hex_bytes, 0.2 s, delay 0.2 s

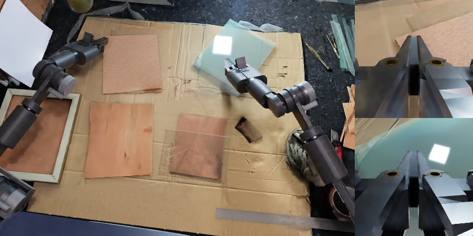R 170 919 653, -22 57 79, 97 2 26, 0. L -260 948 767, 32 57 76, 92 0 -39, 0. Camera 975, 0 90 44, 100 0 0

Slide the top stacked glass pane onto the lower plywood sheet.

8198F380D7B7815815FFF800800800800800800FFF
